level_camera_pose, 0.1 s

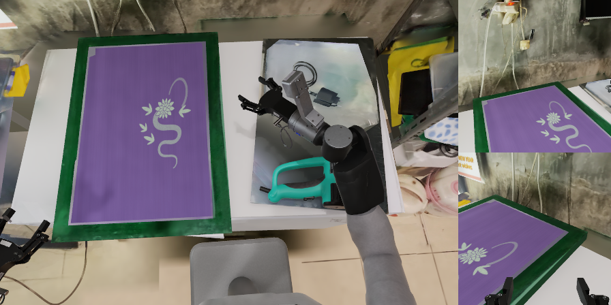R 63 670 397, -69 25 67, 70 3 71, 70. L -393 569 49, 29 25 92, 95 1 -30, 70. Camera 854, 0 95 32, 100 0 0
R516667349431525567570503571070 L402642262529525592595501470070

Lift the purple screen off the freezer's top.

R509675352432535565569498572070
